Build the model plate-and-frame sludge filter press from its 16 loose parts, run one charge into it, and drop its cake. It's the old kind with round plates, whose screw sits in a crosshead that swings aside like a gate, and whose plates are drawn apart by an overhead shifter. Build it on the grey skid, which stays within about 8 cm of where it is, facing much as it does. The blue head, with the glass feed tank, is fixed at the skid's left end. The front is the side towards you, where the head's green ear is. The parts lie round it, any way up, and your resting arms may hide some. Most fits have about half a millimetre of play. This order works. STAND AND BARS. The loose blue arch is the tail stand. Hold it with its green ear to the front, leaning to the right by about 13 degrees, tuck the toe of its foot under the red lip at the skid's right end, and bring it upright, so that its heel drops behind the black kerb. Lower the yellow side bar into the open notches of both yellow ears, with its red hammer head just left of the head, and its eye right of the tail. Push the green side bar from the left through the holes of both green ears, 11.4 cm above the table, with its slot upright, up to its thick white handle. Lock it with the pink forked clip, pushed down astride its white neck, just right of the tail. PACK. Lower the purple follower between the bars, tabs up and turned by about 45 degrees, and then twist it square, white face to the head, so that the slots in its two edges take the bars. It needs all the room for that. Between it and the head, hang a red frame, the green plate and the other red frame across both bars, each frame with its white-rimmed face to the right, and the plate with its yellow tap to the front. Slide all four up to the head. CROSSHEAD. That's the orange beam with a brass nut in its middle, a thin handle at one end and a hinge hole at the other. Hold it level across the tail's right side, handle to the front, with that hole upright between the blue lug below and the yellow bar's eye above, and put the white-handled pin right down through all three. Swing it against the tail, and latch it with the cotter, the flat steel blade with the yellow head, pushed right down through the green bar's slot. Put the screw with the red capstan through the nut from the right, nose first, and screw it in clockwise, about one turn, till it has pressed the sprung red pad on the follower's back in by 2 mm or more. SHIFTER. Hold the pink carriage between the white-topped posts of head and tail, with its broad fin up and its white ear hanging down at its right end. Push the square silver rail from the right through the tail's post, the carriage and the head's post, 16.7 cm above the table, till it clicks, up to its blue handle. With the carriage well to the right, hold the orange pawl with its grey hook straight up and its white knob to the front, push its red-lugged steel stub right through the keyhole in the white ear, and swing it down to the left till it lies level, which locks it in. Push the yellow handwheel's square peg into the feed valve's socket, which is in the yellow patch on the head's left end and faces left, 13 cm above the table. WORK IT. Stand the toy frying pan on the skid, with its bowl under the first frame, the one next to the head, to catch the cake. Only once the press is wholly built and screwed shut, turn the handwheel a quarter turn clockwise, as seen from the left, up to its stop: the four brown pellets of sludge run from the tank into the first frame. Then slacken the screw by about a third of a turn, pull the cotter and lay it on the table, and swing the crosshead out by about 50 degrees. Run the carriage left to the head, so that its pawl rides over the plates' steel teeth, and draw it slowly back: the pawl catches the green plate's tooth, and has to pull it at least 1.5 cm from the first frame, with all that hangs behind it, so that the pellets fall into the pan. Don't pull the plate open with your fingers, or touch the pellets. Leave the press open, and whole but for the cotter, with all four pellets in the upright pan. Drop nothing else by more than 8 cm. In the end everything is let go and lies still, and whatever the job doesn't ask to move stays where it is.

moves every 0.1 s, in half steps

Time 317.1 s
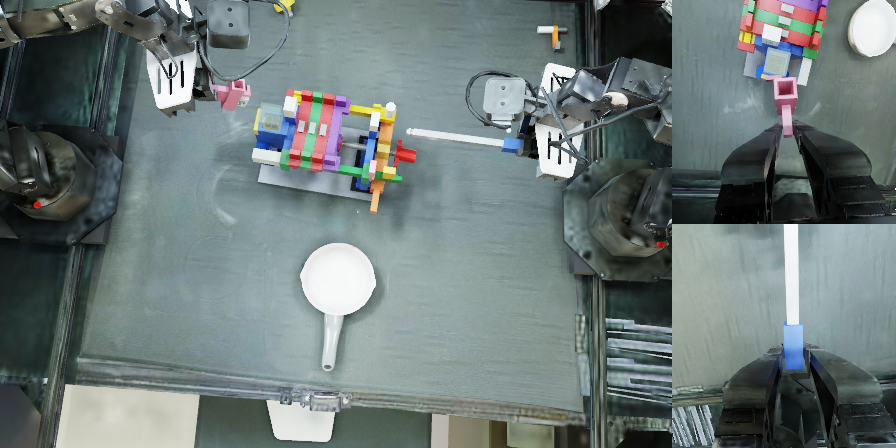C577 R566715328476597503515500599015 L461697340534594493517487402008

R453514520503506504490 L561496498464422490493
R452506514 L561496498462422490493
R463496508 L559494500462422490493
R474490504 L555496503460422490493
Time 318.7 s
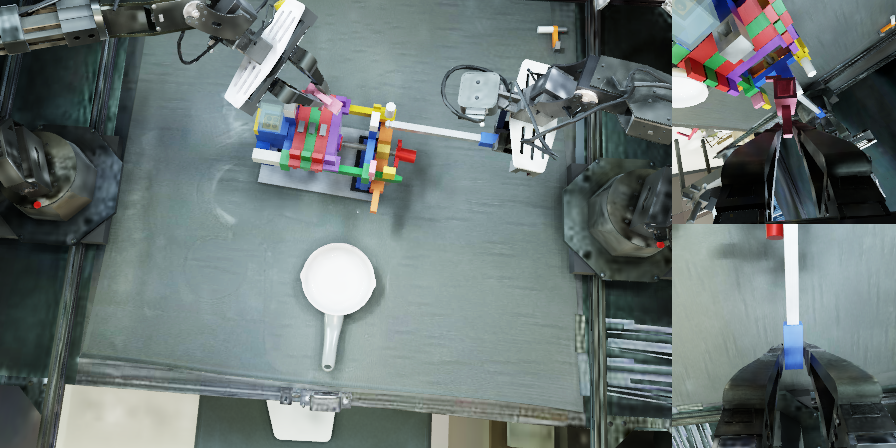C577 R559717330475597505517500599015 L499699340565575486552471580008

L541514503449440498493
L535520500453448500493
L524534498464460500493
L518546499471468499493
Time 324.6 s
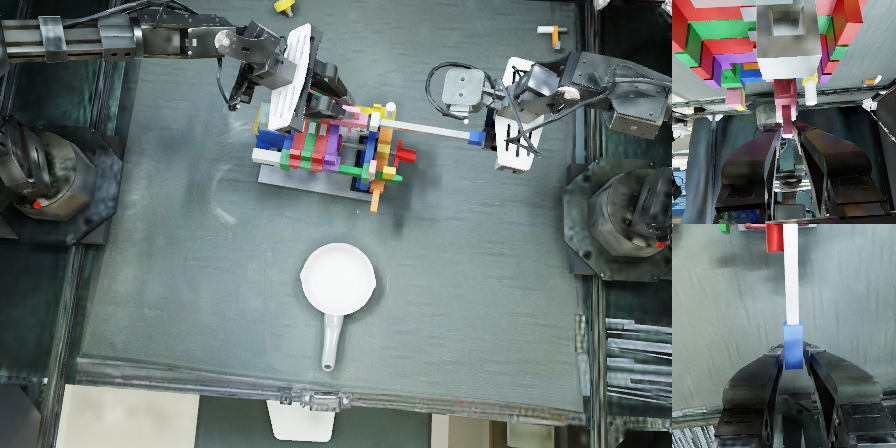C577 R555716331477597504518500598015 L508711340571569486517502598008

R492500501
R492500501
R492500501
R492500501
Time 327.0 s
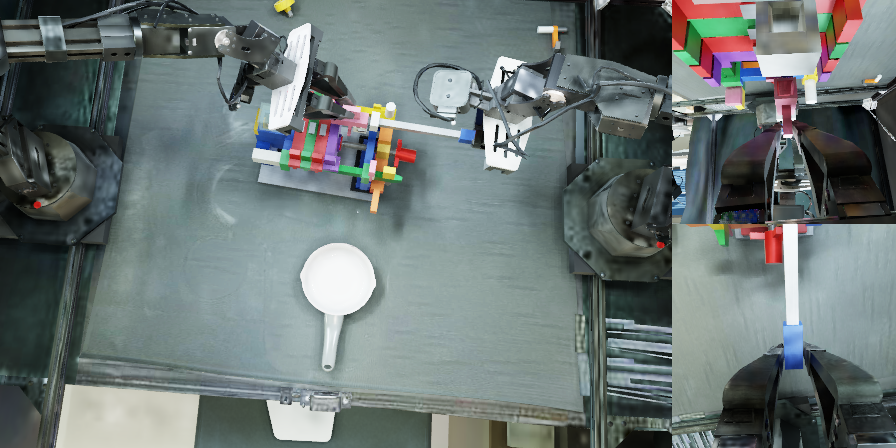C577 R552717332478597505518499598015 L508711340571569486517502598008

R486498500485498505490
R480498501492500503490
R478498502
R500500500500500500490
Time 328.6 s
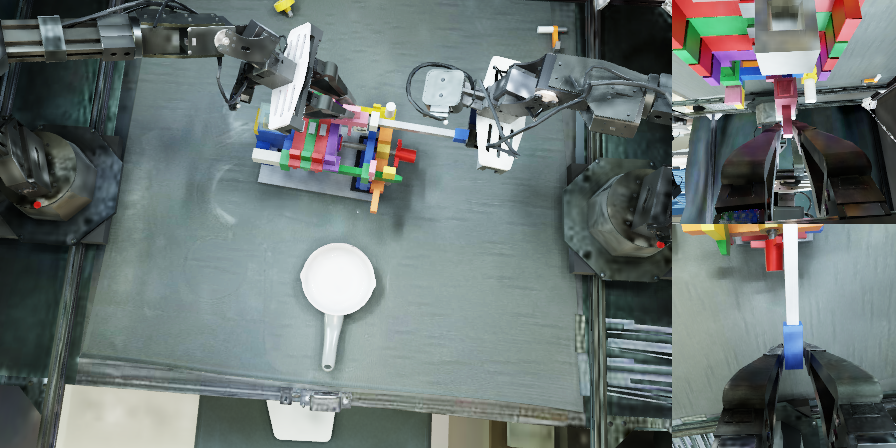C577 R549717332479598506519498598016 L508710340571569486517502598008

R476496504483498507490
R478498504489500506490
R478496504495500505490
R480496503
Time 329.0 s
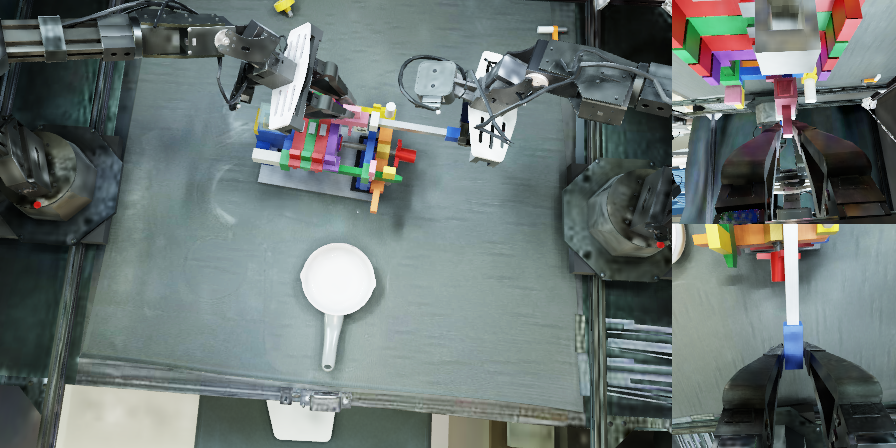C577 R547717332477597500518504598016 L508710340571569486517502599008

R479496506508500501490
R478496504516500499490
R480496503516500499490
R481498505507498503490
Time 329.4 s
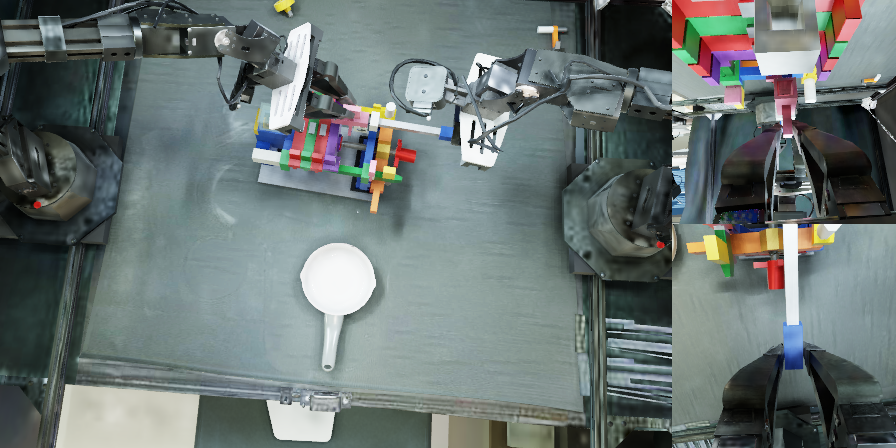C577 R545717333479598506519498598015 L508710340571569487517502599008

R476496504499498504490
R474496504495498505490
R476496504495498505490
R477496506
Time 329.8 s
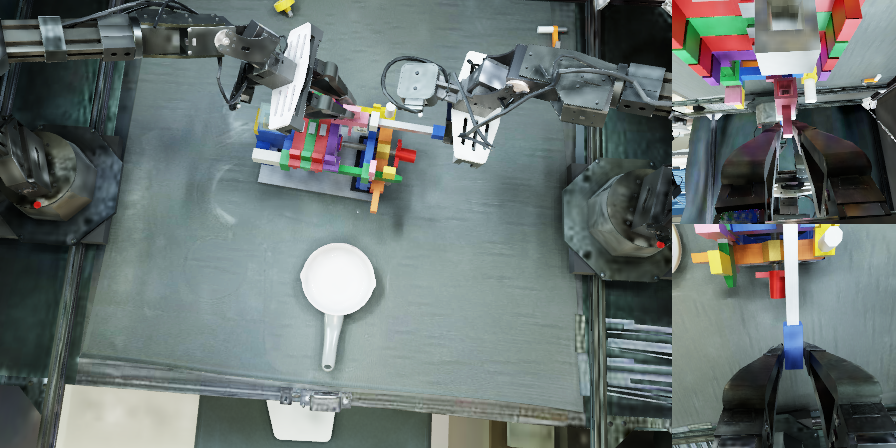C577 R542717333479598504519500598015 L508710340571569486517501598008

R480496503
R481496505
R478494504
R478494504
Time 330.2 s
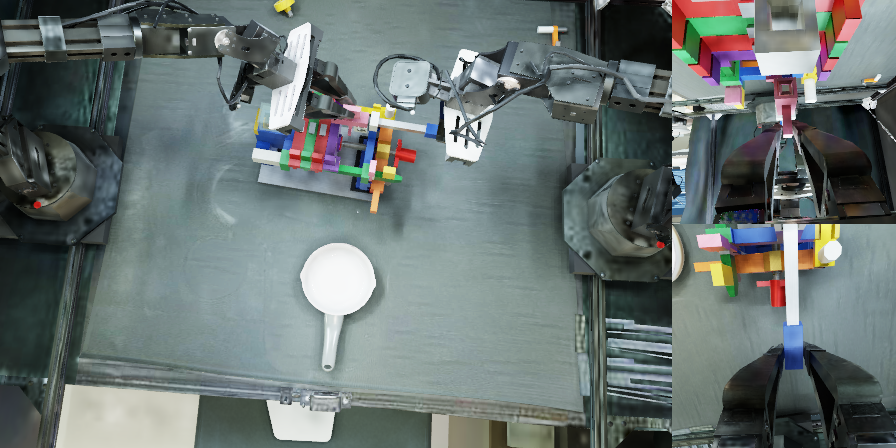C577 R539717334479598504519500598015 L508710340571569487517501598008

R478496504
R478496504
R480496503
R480494503
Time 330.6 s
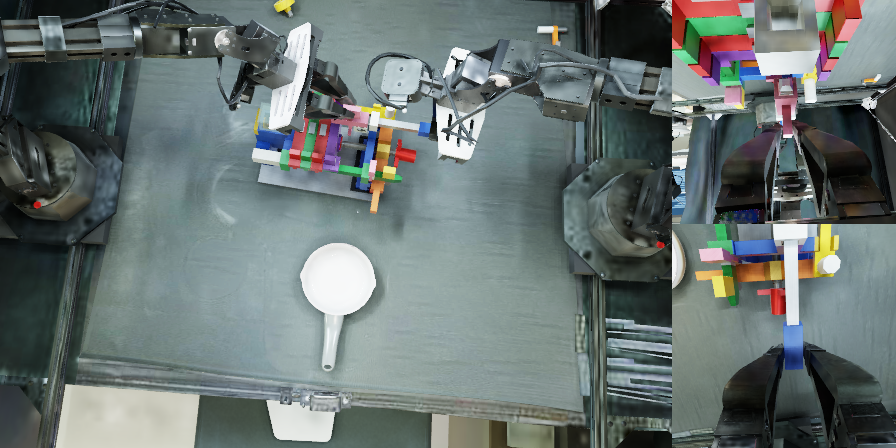C577 R537717334479598504518500598015 L508710340571569487517501598008

R476494502
R480496501
R478496502
R478496502
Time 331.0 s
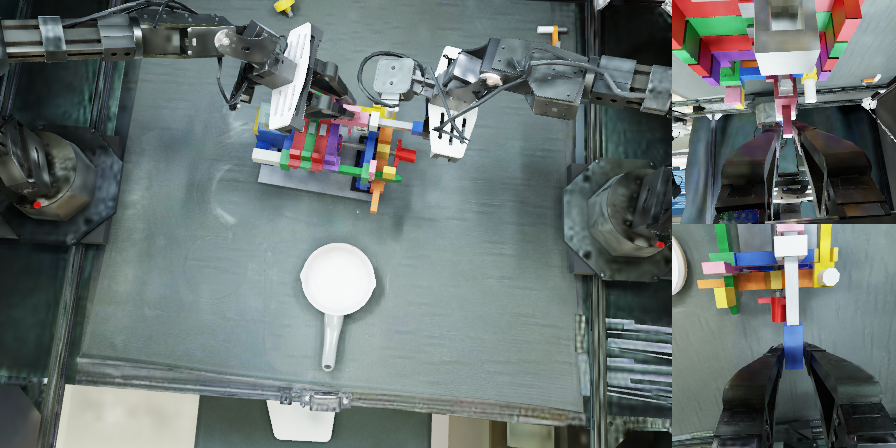C577 R534717335479598503518501598015 L508710340571569487517501598008

R478494504
R480496501
R478496502
R480494501
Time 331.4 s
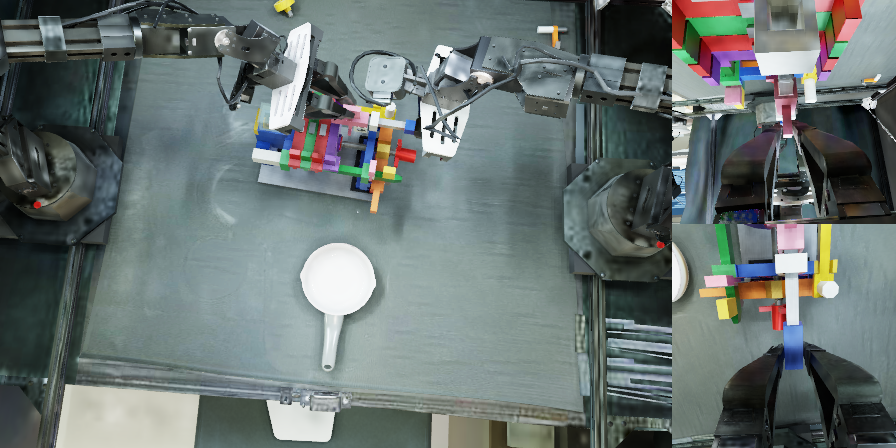C577 R532717335478598503518501598015 L508710340571569487517501598008

R482494501
R482494501
R480494501
R482494501
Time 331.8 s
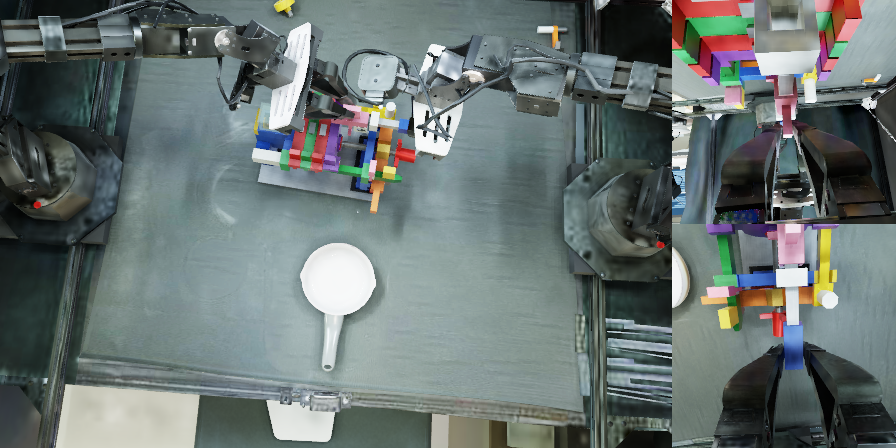C577 R529717336478598503518501598015 L508710340571569487517501598008

R486492500
R492494499
R494494499
R494494499
R496494499
R494494499
R496494499
R496494499
R496496501
R496496501
R498494500
R498496500
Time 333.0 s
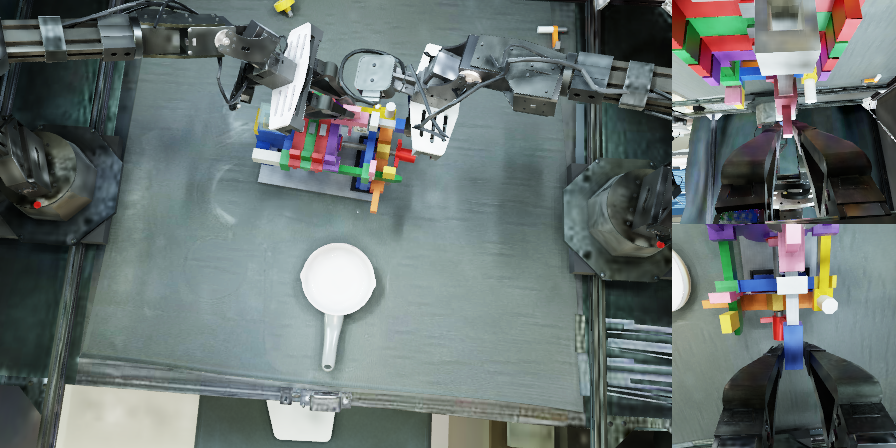C577 R528717336478597504518500598015 L508710340571569486517502598008

R498496498
R498496498498500500490
hold
R496498501
R492498501
R492498501
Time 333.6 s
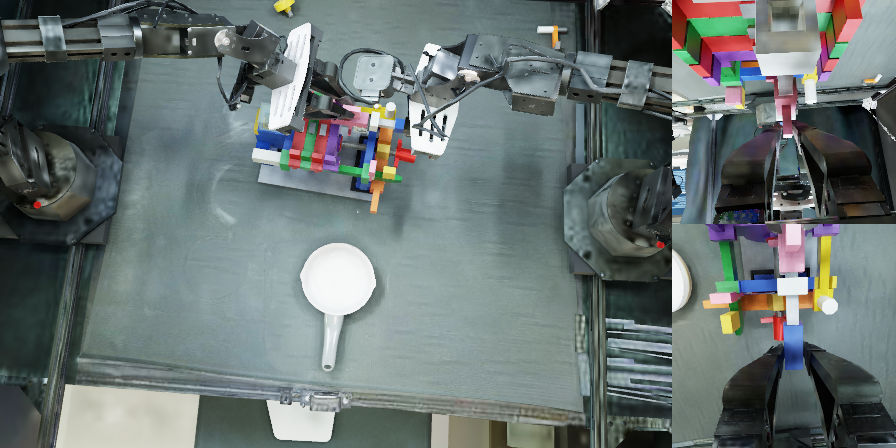C577 R528717336478598503518501598016 L508710340571569486517502598008

R490498502
R490500502
R490500502
R490500502
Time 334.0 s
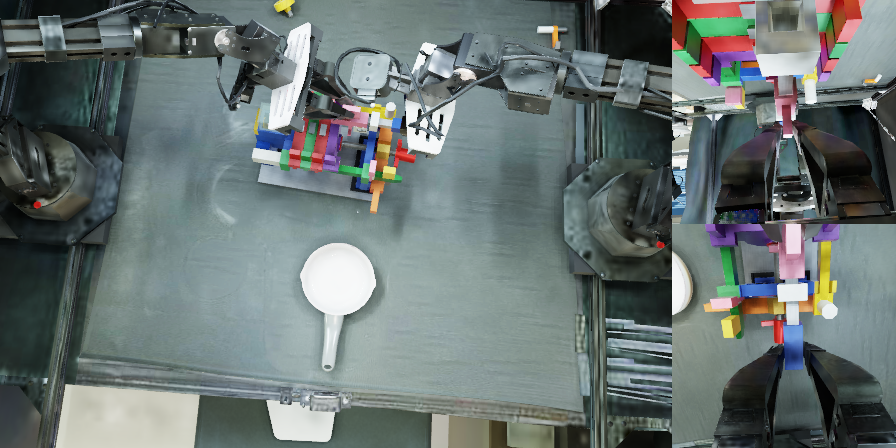C577 R527717336478598503518501598016 L508710340571569486517502598008

R490498502
R492500501
R490500502
R490498502
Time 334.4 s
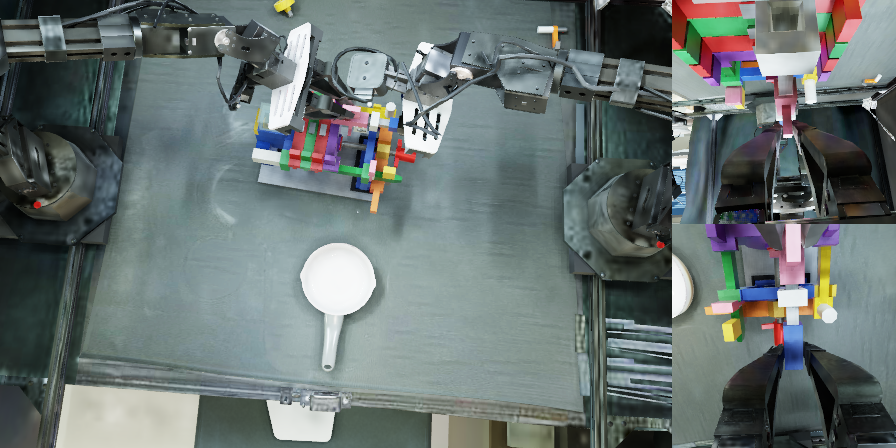C577 R526717336478598503518501598016 L508710340571569486517502598008

R490500500
R500500500
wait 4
R502502502502500500490
R500502502508500499490
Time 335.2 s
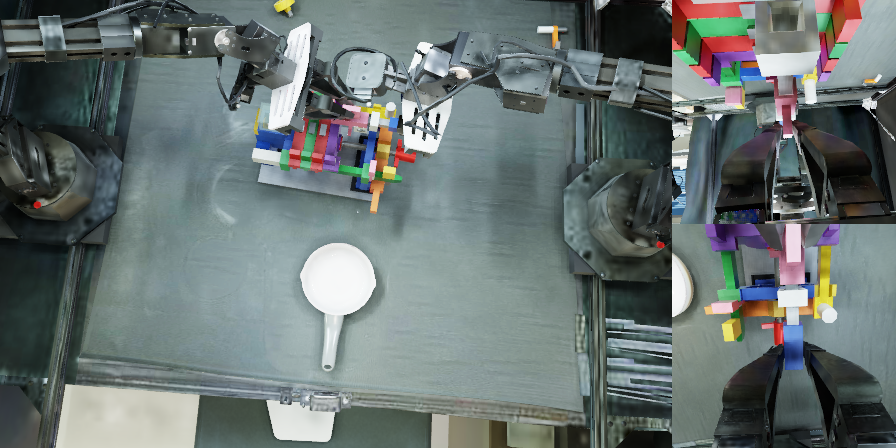C577 R526717336479598503518501598016 L508710340571569486517502598008

R498502502512500498490
R494502503510500500490
R492502503
R490502504492500503490
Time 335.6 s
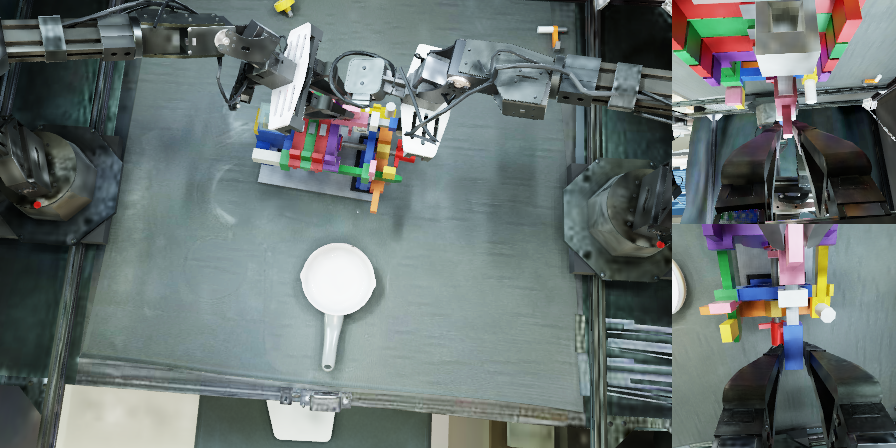C577 R526717336480598507518497598015 L508710340571569486517502598008

R488502502481500505490
R486502502485500505490
R486502502492502503490
R484502503506502501490
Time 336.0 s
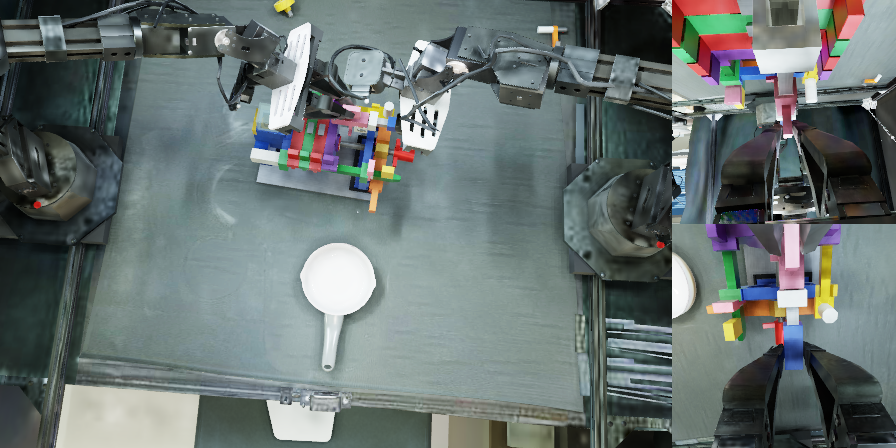C577 R526717336479598501518503598015 L508710340571569486517502598008

R484502503518502499490
R483502505510500500490
R480502503499500504490
R478502504495500505490
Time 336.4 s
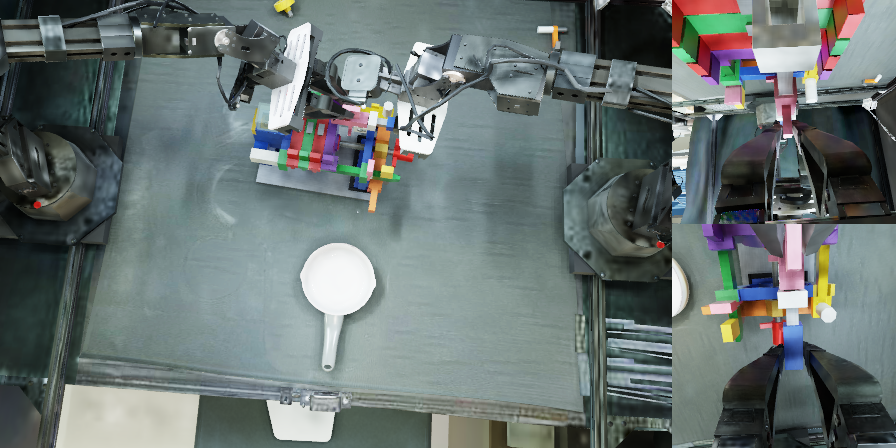C577 R525717336481598505518499598015 L508710340571569486518501598008

R500500500500500500490
R500500500500500500490
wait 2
R502502500498500502490
R504504499497500507490
R502504500503500506490
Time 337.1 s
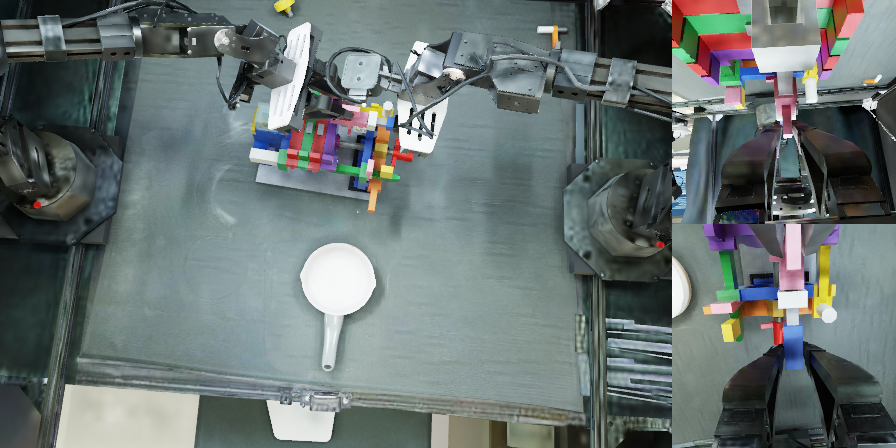C577 R525717336480598504518500598015 L508710340571569486518501598008

R502504500509502503490
R500504500508502501490
R496504501
R494504501492500503490
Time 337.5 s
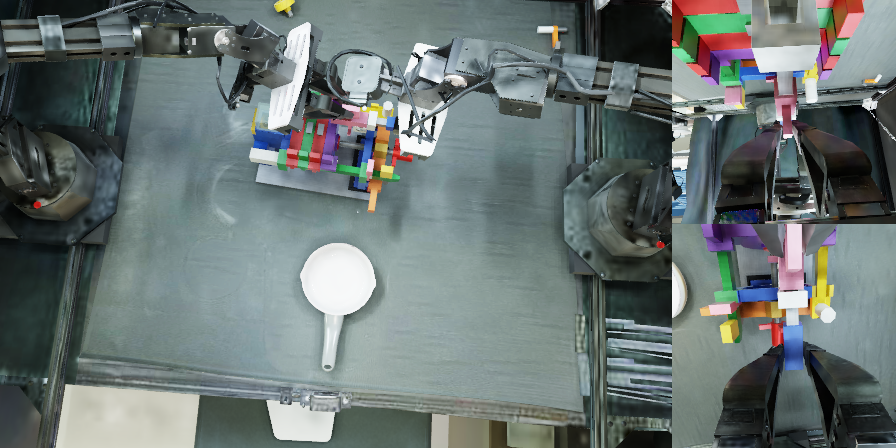C577 R525717336480598507518497598015 L508710340571569486518501598008

R494506501481500505490
R490502502485500505490
R488504502492500501490
R486504502506502499490
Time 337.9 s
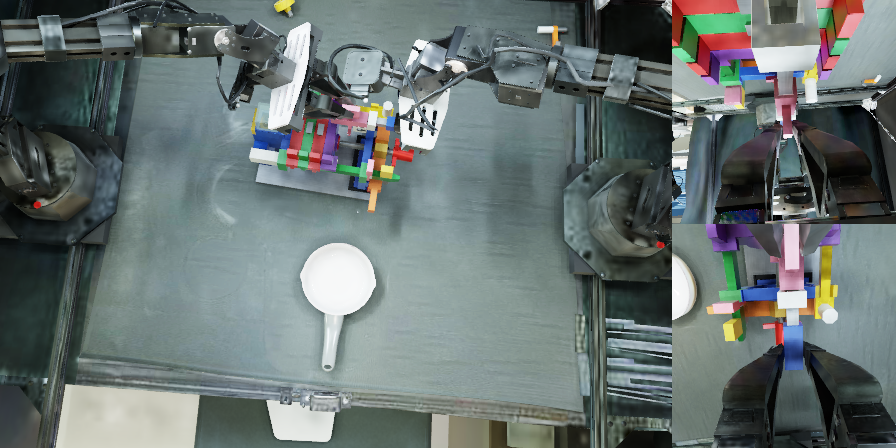C577 R525717336479598501518503598016 L508710340571569486517502598008

R485504505518502499490
R480504503510500500490
R480504503499500504490
R500500500500500500490
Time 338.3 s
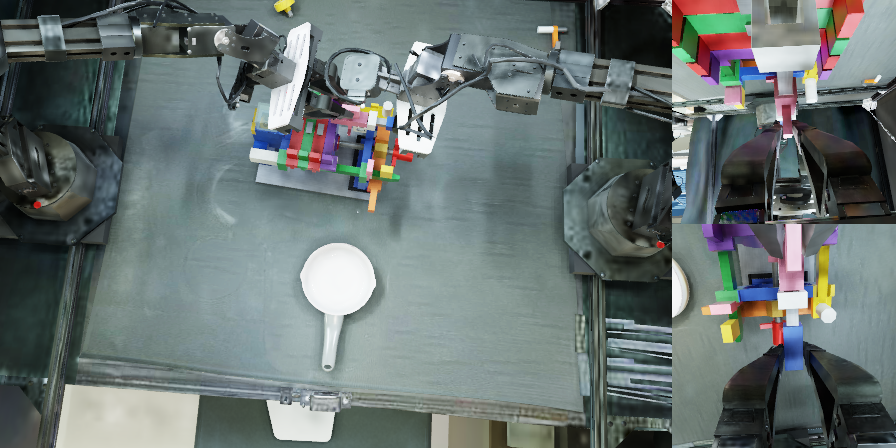C577 R525717337481598505518499598015 L508710340571569486517502598008

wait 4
R504500499
R510500500500500500490
R516500499
R520498499
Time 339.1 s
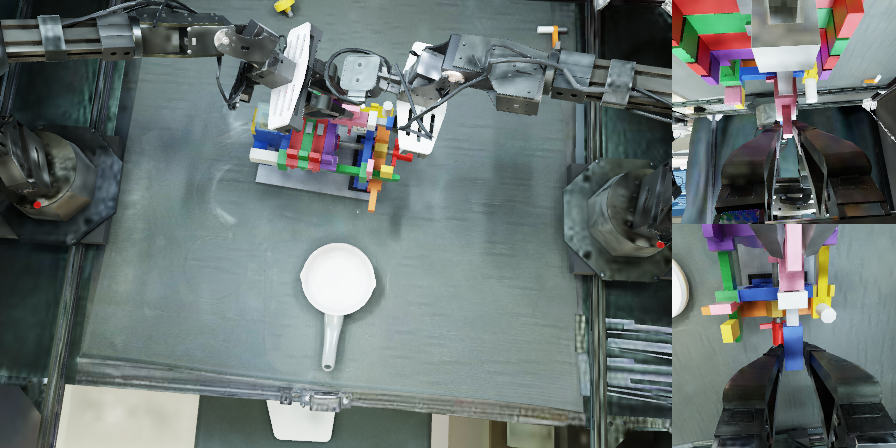C577 R525717337480598505518498598015 L508710340571569486517502598008

R524502498498500502490
R530502497497500505490
R530502497
R524504500
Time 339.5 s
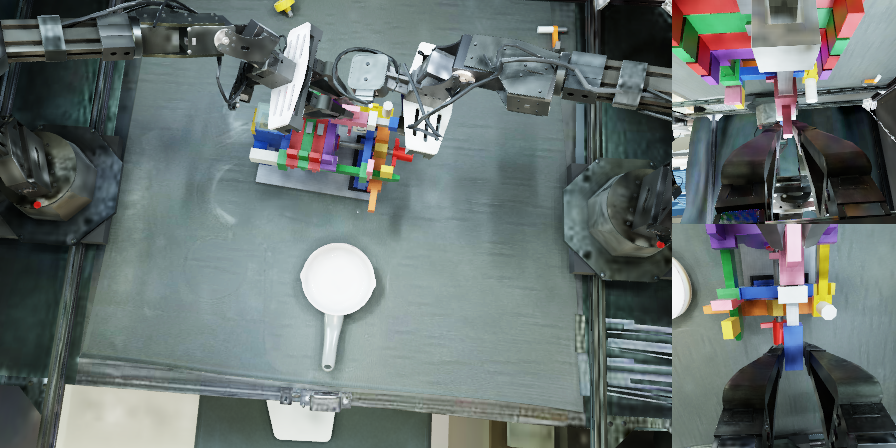C577 R526717336477597505518500598016 L508710340571569486517502598008

R516504501
R512504502
R509502503
R511504502
R511504502
R511504502
R511504502
R511504502
R510504500
R509504503
R507502503
R508504501
R509502503
R507504503
R505504503
R503504504
R501504504
R499504504
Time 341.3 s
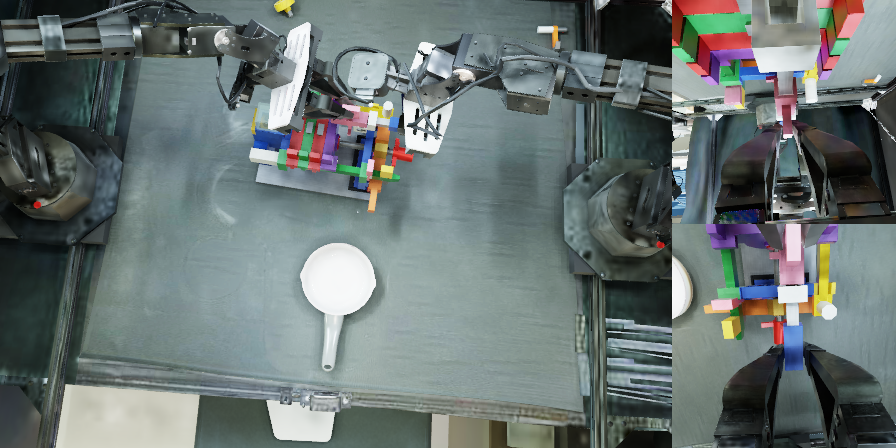C577 R526717336477597504518500598016 L508710340571569486517502598008

R499504504
R497504505
R495504505
R493504505
